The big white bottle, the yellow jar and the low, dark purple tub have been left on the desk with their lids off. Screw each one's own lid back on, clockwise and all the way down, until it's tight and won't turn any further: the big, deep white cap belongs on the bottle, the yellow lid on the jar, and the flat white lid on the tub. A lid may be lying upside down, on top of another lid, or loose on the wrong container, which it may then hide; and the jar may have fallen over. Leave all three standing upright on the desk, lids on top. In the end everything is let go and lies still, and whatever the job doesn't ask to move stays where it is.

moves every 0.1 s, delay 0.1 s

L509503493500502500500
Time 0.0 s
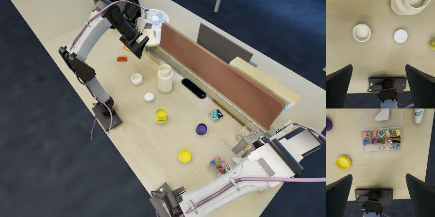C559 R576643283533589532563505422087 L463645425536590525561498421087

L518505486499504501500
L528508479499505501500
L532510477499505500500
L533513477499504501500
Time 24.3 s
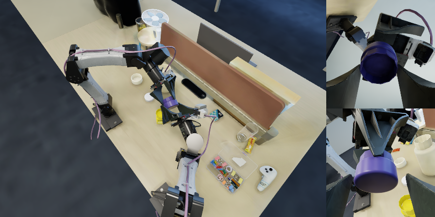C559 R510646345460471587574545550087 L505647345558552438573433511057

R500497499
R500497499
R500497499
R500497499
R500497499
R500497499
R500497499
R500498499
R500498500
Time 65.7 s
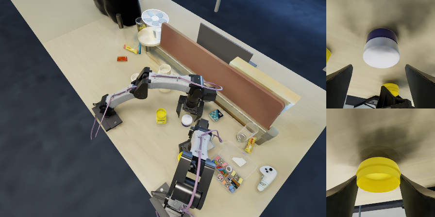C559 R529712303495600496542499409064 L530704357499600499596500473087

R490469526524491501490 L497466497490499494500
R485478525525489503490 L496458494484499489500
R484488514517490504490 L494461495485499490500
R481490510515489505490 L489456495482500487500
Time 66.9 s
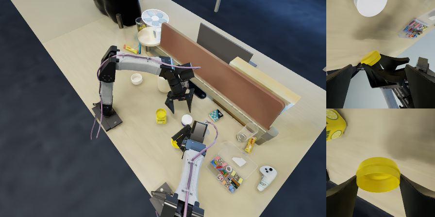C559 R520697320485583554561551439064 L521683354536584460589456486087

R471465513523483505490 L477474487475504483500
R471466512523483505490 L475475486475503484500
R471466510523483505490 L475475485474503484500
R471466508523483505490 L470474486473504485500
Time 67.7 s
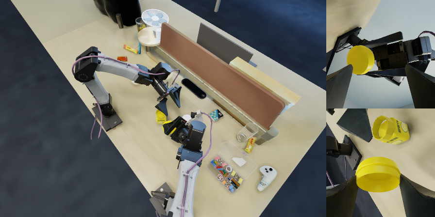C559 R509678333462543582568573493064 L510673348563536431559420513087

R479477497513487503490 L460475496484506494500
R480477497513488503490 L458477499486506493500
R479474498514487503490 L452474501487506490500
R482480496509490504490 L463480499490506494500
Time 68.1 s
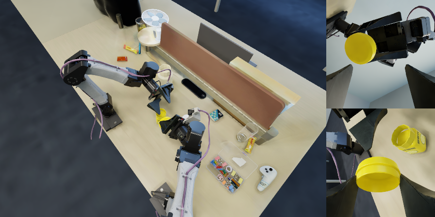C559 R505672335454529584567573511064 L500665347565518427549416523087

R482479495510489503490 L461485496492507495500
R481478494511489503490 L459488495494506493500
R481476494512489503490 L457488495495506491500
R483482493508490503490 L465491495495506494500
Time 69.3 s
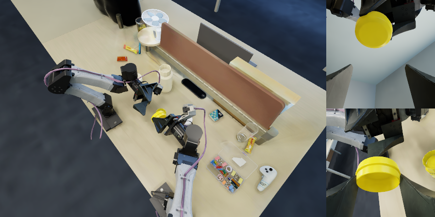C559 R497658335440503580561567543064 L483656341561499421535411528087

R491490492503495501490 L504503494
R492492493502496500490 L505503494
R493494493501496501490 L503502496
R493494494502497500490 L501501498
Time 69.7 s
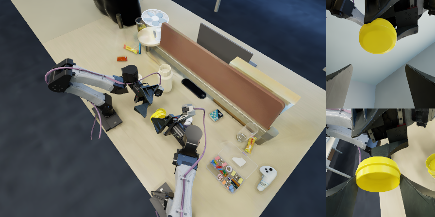C559 R496656335439502579560566545064 L484657339561500421536411528087

R494495494501497500490
R494495494502497500490
R494494494501497500490
R494495494501497500490
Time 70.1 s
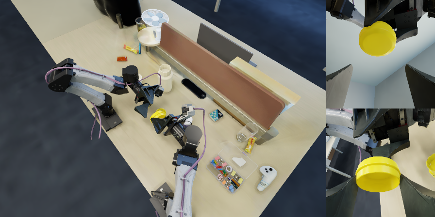C559 R495656335438502579560566546064 L484657339562500421536411528087

R494494495502497500490
R495494495501497500490
R495495495501497501490
R495494495501497500490
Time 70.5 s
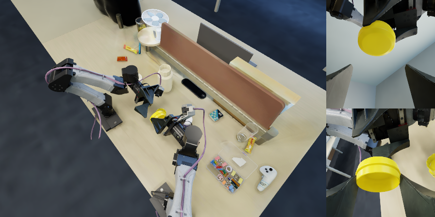C559 R495656335438501579560566546064 L484657339561499421535411528087

R494495495501497500490
R495495495501497500490
R495495495501497500490
R495494495501497500490
R495494495501497500490
R495494495501497500490
R495494495501497500490
R495494495501497500490
R495494496
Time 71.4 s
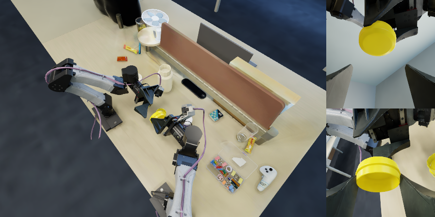C559 R495656334438502578559566546064 L484657339561499421535411528087

R496495497
R498496499
R499497499
R499497500
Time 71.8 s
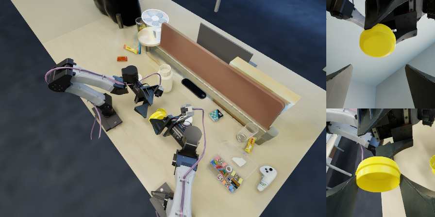C559 R494655333436501577559566547064 L484657339561499421535411528087

R499497500
R499497500
R499497500 L506502495
R499497500 L511505491499500500500
R499497500 L516506488
R500497500 L518506489498498503500
R500497500 L517502491499497502500
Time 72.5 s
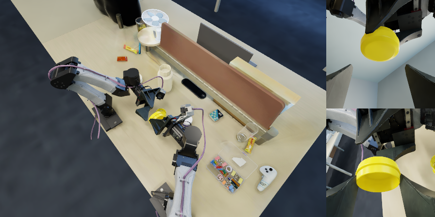C559 R494655333436501577559566548064 L485658334559498419534410527087

R500497501 L516499494499496501500
R500498501 L515496496500496500500
R501498501 L515494497500497499500
R501498501 L515493497500497499500
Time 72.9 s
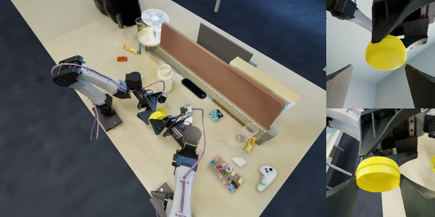C559 R494655333436501577559566548064 L487660331559499419536411527087

R501498501 L515492497500497499500
R501498501 L514492497500497498500
R501498501 L515492497500497498500
R501498501 L513492499
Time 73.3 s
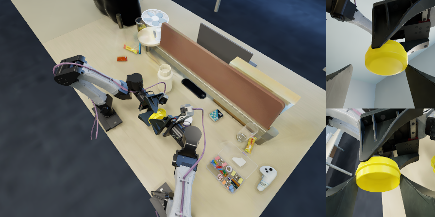C559 R494655333436501577558566548064 L489661329559499419537411528087

R501498501 L511492500
R501498501 L510492501
R501498501 L509492501
R501498501 L509492502
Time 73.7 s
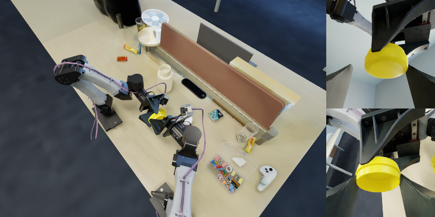C559 R494655333436501577558566548064 L490661329560500420536411528087

R501498501 L509492502
R500498501 L509492502
R500498501 L509492502
R500498501 L509492502
R501498501 L509492502
R501498501 L507493501
R500498501 L504495501
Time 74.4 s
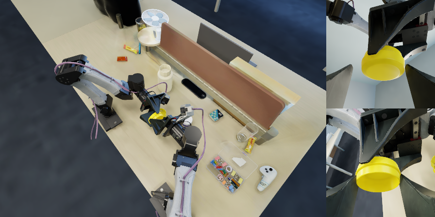C559 R494655333436501577558566548064 L491660329560499420535411528087

L502498501
L501498501
L501498501
hold
L501498500
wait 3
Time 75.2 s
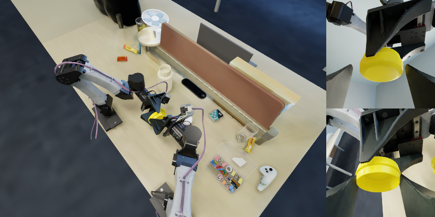C559 R494655333436501577559565548064 L492659329561499421534410528087

L501499500500500500460
L500499500500500500460
L500500500500500501460
L500501500500500501460
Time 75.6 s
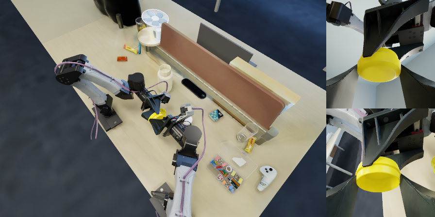C559 R494655333436501577558566548064 L492658329561498421534410528065

L499501500500501501460
L499501500500500501460
R500500500501500500525
R500500500501500500525
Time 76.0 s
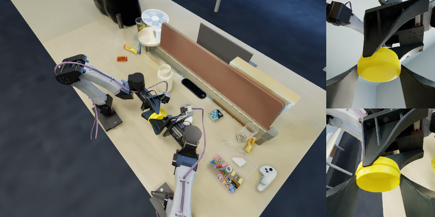C559 R494655333436501577558566548064 L492658329561498421534410528065

R500501500500500500521
R500504499
R500504499
R500503499
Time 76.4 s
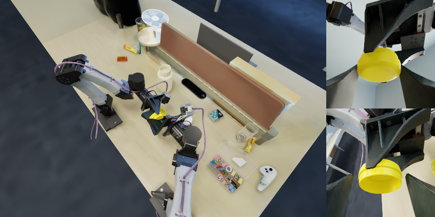C559 R494654333436500577559564549087 L492659329561499421535411528065

R500503499
R503503495
R506503491
R512503483 L501506503502499503490
R516503477 L503512507505498507490
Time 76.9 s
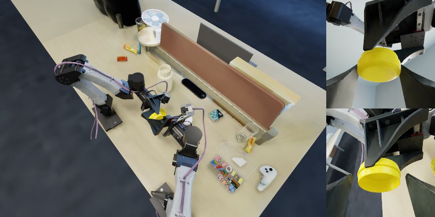C559 R495653333436500577559564549087 L492659329561499421536411528065

R515506476 L505517513509495509490
R511512478497497502500 L506516519513494509490
R506517480495497502500 L504515523516493508490
R503518480494497502500 L503514525518494506490
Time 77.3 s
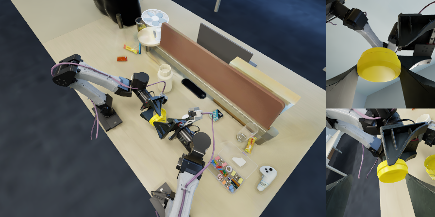C559 R501650328438498578560562550087 L492667333562520424555420525065

R500514484495498502500 L500513527519495505490
R498514488496498502500 L498514529520495506490
R498517492496498502500 L495514531520495507490
R499518494495499502500 L494514533520495507490
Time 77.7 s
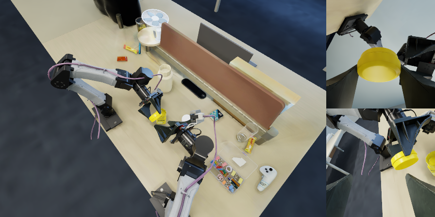C559 R502650325436498577559562551087 L489674341561544434569430517065

R500516495495500502500 L492514536520495508490
R500515496496500502500 L490515538520496509490
R500515496496500502500 L488517539520496511490
R500515496495500502500 L488520540520497512490
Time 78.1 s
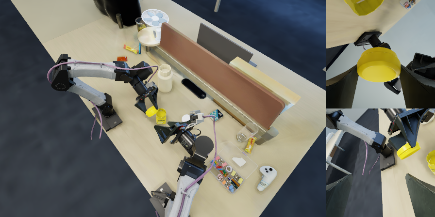C559 R501650325436498576559563551087 L483679352555565448580441511065

R500515496495500502500 L493517529515499508490
R500515496496500502500 L494519531514499509490
R500515496496500502500 L491522533514497512490
R500515496495500502500 L494518528511498510490
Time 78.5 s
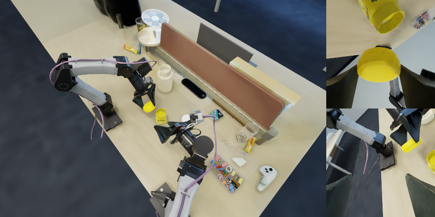C559 R501650325436498576559563551087 L479684361547579460587451507065

R500515496495500502500 L494520529512498512490
R500515496496500502500 L494522531513497515490
R500515496496500502500 L494527534514496519490
R500515495495500502500 L494529535515495520490
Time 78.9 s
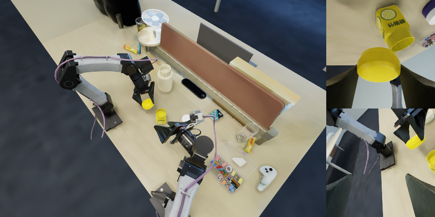C559 R501650325436498576559563551087 L476690370535589471593464505065

R500515496496500502500 L496530534516495521490
R500515496496500502500 L496531534517495522490
R500515496496500502500 L499536531516495521490
R500515496495500502500 L499538525515495519490
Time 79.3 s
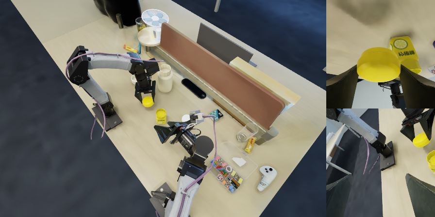C559 R501650324436498576559563551087 L475698379516598485599484505065

R500515496495500502500 L500533519512496515490
R500515496496500502500 L501528514509496509490
R500515496496500502500 L502524510506497505490
R500515496495500502500 L499523506503498503490
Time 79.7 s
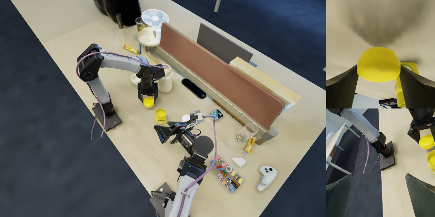C559 R501650324436498576559563551087 L476707384504600497600496506065

R500515496495500502500 L494523501501499505490
R500515496496500502500 L490523498499499506490
R501515496496500502500 L490522498499499506490
R500515496495500502500 L490521497499499505490
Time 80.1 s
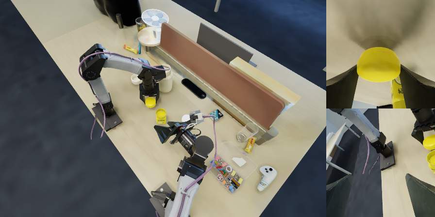C559 R501650324436498576559563551087 L477710386504600499600496507065

R500515496495500502500 L491519497499499505490
R500515496496501502500 L491519497499499505490
R500515496496500502500 L491520498499499505490
R500515496496500502500 L490517497499499505490
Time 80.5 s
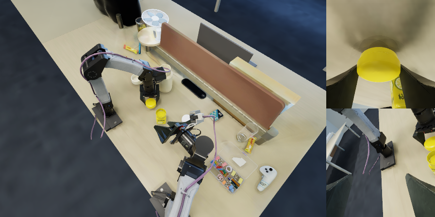C559 R501650324435498576559563551087 L477713386505600499600496507065

R500515496496500502500 L489514497499499505490
R500515496496500502500 L490512497499499504490
R500515496495500502500 L491512497499499504490
R500515496495500502500 L491511498499499504490
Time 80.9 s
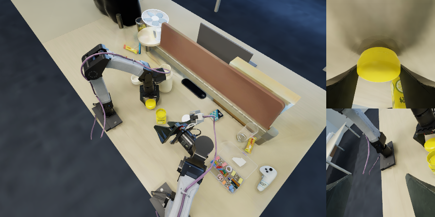C559 R501650324435498576559563551087 L477714386504600499600496507065

R500515496496500502500 L491510498499499504490
R500515496496500502500 L491510497499499504490
R500515496495500502500 L491511498499499504490
R500516496495500502500 L491511498499499504490
R500515496496500502500 L491510497499499504490
R500515496496500502500 L491510497499499504490
R500515496495500502500 L491510498499499504490
R500515496495500502500 L491511498499499504490
R500515496496500502500 L491510497499499504490
R500515496496500502500 L491510497499499504490
R500515496495500502500 L491510498499499504490
R500515496495500502500 L491510498499499504490
R500515496496500502500 L491510497499499504490
R500515496496501502500 L491510497499499504490
R500515496496500502500 L491510498499499504490
R501515496496500502500 L491510498499499504490
R500515496496500502500 L491510498499499504490
R500515496495501502500 L491510498499499504490
R500515496495501502500 L491510498499499504490
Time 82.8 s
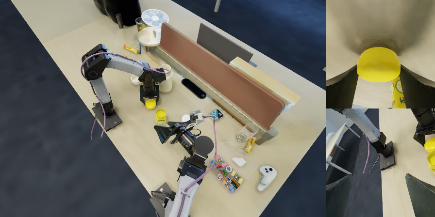C559 R501650324435498576559563551087 L477715385504600499600496507064

R500515496496501502500 L493509498499499504490
R500514496496500502500 L496506499
R500515496496500502500 L498503500
R500515496496500502500 L499502500
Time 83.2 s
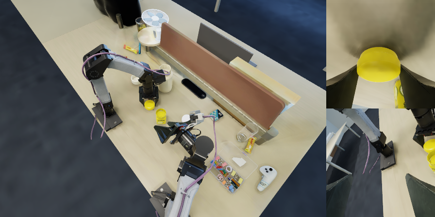C559 R501651324435498576558563551087 L475717385501600498600499507064

R500515496496500502500 L499502500
R500515496496500502500 L499502500
R500515496496501502500 L499502500
R501515496496501502500 L499502500500500501524
R501515496496501502500 L499501500500500500524
R500515496496500502500 L499501500500500500521
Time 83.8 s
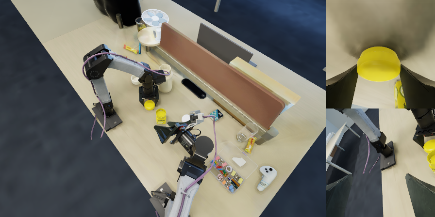C559 R501650324435498576558563551087 L475717385500600498600500508076

R500515496496500502500
R500515496496500502500
R501515496496501502500
R501516496496501502500
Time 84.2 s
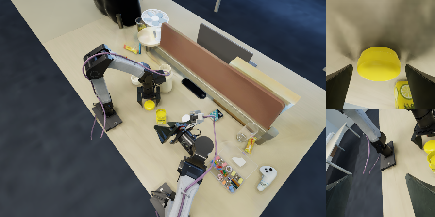C559 R501651324435498576558563551087 L475717385500600498600500508087

R500511497497500501500 L500494500
R500509497 L500489500
R500508497 L501480500
R500508497 L505471502
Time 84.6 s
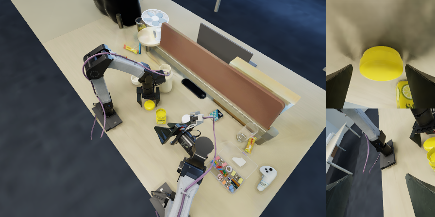C559 R501652324436498576558564550087 L473717384498600497600503508087

R500508498 L511462504503500495500
R500508498 L513457504503500493500
R500508498 L514454493504500492500
R500508498 L516452483505501490500
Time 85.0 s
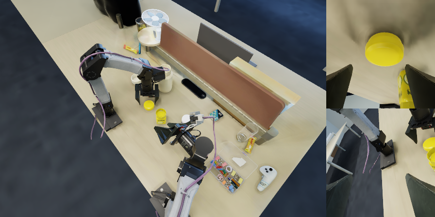C559 R501652324436498576558564550087 L472708384496600497600504508087

R501508498 L530449478506502488500
R500508498 L543447479507501488500
R500506498 L549451478505505490500
R500505498 L548457475503509494500
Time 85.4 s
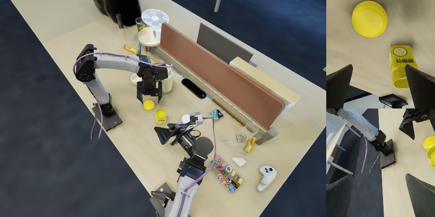C559 R501653324436499576558565550087 L480694376505600502600495502087

R500504498 L536466470500513500500
R500504498 L527470466498517504500
R500504498 L518480470497515503500
R500504498 L514489476497512501500
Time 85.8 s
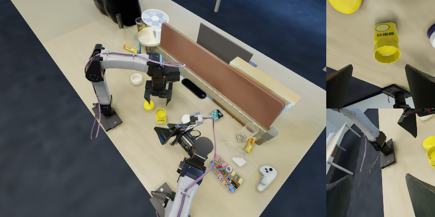C559 R501653324435499576558565550087 L491684367502600502599498489087

R500504498 L508495481496510501500
R500503499 L506495483496508501500
R500502499 L505497487497506500500
L504499491497505499500
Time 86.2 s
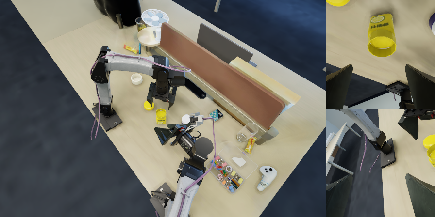C559 R501654323436499576557566549087 L493684363499600501598501481087

L503501493497504499500
L502503494497503499500
L501505494497503500500
L499504494497503501500
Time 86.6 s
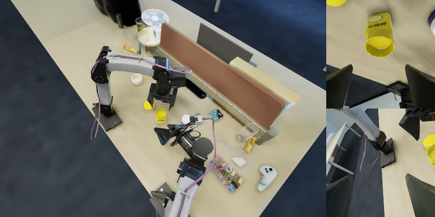C559 R501654323436499576557566549087 L493685363500600501598500480087

L499502494497503501500
L499501494497503500500
L499502494497503500500
L498501494497503501500
